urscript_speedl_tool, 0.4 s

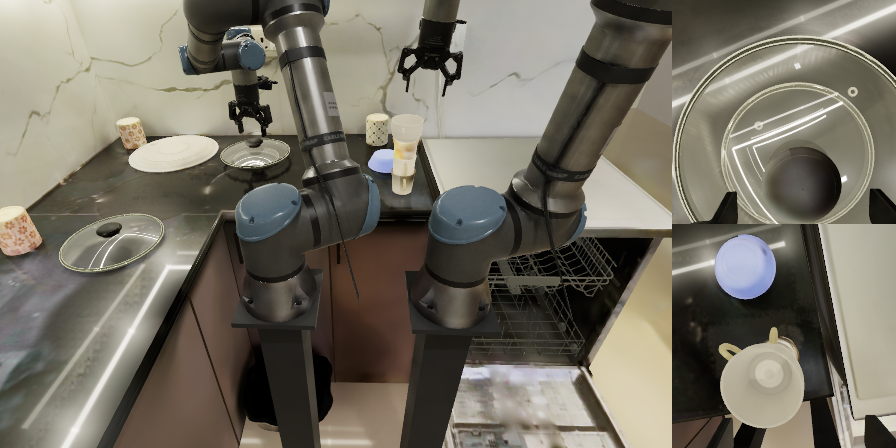R 217 294 990, -7 100 4, 97 8 -23, 87. L -291 488 1237, -1 100 -2, 92 0 -40, 87. Camera 579, -1 57 82, 100 3 0

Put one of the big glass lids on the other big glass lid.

speedl(in_tool([0.000, 0.000, 0.000, 0.00, 0.00, 0.00]), a=5) # right
rq_move(1) # right
speedl(in_tool([0.001, -0.001, 0.017, 0.00, 0.00, 0.00]), a=5) # left
rq_move(0) # left
